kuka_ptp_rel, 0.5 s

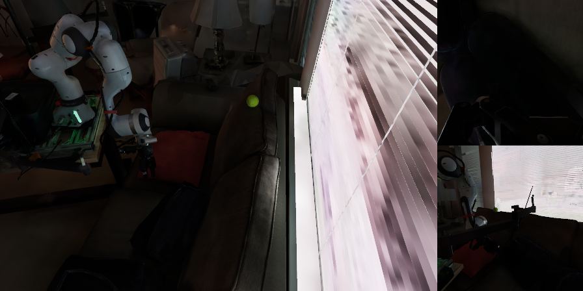R joints -35 47 -6 -121 -125 147 97, 359 -422 206, 4 -69 -72, 25 70 -66, 89. Camera 549 -1315 1218, 13 72 -68, 98 -17 0

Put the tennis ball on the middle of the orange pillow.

PTP_REL {A1 4.53, A2 -12.43, A3 4.83, A4 -6.78, A5 7.16, A6 -1.12, A7 2.48}
GRIP(88.5)
